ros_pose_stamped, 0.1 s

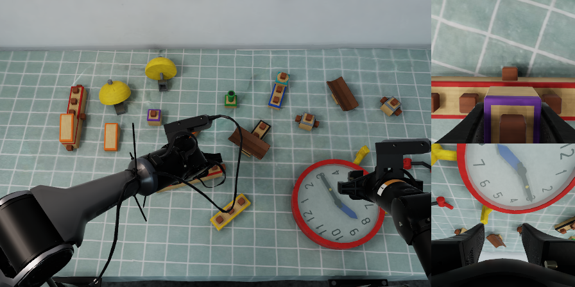R 234 -297 138, 52 -2 -85, -2 100 -4, 47. L 271 64 71, 25 7 -97, 27 -96 0, 31. Camera -7 -3 852, 40 0 -92, 1 -100 0
right_pose: {position: {x: 0.2338, y: -0.2968, z: 0.1383}, orientation: {x: -0.017, y: 0.962, z: -0.017, w: 0.271}}
right_gripper: {position: 0.0466}
left_pose: {position: {x: 0.2714, y: 0.0645, z: 0.0712}, orientation: {x: -0.982, y: -0.133, z: -0.129, w: 0.019}}
left_gripper: {position: 0.0311}

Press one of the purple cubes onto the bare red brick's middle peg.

right_pose: {position: {x: 0.2365, y: -0.2987, z: 0.1453}, orientation: {x: -0.016, y: 0.959, z: -0.018, w: 0.283}}
right_gripper: {position: 0.0478}
left_pose: {position: {x: 0.2714, y: 0.0646, z: 0.0711}, orientation: {x: -0.982, y: -0.133, z: -0.129, w: 0.019}}
left_gripper: {position: 0.0000}
